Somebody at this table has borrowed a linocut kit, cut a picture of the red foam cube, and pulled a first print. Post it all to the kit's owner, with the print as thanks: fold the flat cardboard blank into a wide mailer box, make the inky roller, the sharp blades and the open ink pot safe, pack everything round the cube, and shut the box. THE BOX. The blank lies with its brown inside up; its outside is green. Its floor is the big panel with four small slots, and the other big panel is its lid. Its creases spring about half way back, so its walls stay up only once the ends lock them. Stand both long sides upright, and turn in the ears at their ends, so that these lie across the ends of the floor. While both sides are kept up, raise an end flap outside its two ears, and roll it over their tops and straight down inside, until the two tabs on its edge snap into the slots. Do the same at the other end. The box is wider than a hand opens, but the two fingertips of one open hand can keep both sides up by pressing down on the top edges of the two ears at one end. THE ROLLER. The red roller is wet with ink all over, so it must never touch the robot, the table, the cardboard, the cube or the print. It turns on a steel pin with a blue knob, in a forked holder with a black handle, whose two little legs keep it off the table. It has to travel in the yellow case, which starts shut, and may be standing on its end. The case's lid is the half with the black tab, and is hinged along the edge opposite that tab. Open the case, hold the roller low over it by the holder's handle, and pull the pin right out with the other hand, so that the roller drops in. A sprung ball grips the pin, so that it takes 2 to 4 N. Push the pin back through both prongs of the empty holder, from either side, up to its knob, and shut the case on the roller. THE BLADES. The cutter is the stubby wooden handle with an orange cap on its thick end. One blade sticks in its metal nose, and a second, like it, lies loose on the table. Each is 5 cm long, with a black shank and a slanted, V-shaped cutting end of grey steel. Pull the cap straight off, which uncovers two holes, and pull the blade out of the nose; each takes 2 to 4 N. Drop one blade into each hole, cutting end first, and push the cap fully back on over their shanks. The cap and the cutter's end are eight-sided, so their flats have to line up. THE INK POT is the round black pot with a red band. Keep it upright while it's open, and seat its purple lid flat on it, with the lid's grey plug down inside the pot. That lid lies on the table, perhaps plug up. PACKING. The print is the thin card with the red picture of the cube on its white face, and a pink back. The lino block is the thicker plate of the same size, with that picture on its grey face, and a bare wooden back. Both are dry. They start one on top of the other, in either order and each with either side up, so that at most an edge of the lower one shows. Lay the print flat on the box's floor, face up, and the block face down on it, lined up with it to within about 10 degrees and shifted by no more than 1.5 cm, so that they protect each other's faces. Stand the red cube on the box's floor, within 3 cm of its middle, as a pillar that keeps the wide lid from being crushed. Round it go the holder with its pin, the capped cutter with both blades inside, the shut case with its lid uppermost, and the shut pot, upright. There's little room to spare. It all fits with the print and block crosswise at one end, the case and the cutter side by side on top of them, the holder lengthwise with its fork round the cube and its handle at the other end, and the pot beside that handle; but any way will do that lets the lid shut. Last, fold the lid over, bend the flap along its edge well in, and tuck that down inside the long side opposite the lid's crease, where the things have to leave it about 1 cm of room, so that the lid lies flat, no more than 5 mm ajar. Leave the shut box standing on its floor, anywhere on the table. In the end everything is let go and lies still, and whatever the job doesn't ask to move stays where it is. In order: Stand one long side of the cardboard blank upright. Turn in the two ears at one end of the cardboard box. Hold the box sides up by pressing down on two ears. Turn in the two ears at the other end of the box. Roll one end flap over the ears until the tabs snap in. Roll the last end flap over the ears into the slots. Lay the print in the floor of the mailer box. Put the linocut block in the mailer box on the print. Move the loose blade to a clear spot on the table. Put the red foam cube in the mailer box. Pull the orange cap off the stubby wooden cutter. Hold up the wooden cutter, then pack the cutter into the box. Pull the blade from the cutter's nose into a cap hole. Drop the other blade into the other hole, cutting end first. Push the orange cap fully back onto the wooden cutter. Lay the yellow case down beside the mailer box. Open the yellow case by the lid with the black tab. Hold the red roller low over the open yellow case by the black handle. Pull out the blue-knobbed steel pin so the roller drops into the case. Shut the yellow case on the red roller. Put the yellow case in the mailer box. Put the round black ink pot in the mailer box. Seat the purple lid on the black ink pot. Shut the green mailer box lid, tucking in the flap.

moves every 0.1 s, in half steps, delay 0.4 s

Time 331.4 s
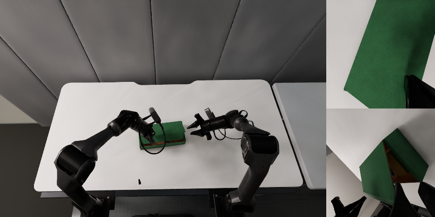C561 R535732346426567505550561438030 L490724334528595511545497411000

L535512496570526538500
L517516500549516525500
L508508503528508512500
L499502504511502503500
hold
